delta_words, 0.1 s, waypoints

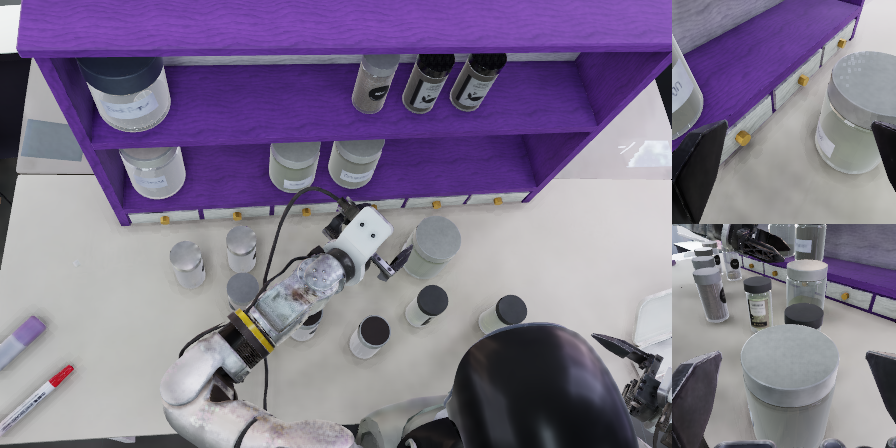R 446 744 139, -79 18 58, 59 0 81, 81. L 179 754 329, 67 36 66, 70 0 -71, 81. Camera 859, 12 91 40, 99 -13 0

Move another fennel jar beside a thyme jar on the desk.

R right 5 up 12 near 3 tipaway 0 open 1 L right 5 down 9 near 5 tipnear 4 cw 13 tipleft 5 open 1
